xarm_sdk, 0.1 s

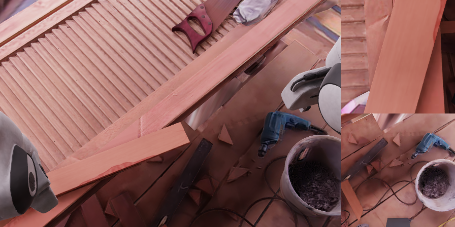R 335 -301 315, 1 0 -100, 0 -100 0, 78. L 411 296 128, -1 0 -100, -93 -37 1, 78. Camera 96 75 944, 42 -12 -90, -28 -96 0
right.set_servo_cartesian([334.7, -301.4, 315.2, -179.8, -0.7, 0.0])
right.set_gripper_position(849)
left.set_servo_cartesian([411.4, 296.1, 127.6, 179.5, 0.3, -68.2])
left.set_gripper_position(848)

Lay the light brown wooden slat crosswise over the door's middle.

left.set_servo_cartesian([417.3, 294.7, 110.5, 179.8, 0.0, -73.8])
